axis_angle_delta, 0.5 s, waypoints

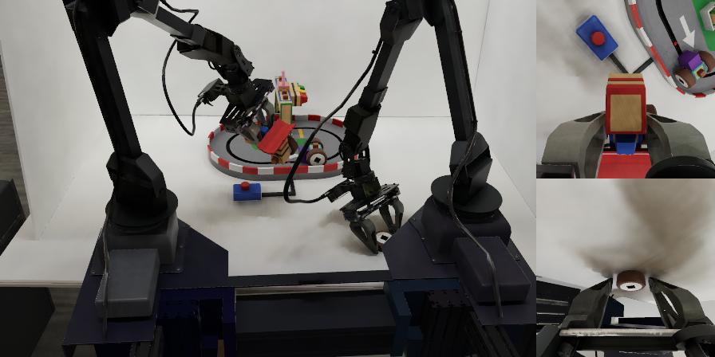R 92 -184 20, -40 -30 -87, 62 -79 -1, 66. L 254 61 183, 15 -34 -93, 75 -57 33, 31. Camera -723 124 713, 84 -6 -55, -7 -100 0

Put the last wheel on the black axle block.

right position: 0.0 0.0 0.0; rotation: -0.26 0.69 -0.68 0.8; gripper: 1.0
left position: 0.0 0.1 0.0; rotation: 0.18 0.16 -0.97 0.1; gripper: 0.0
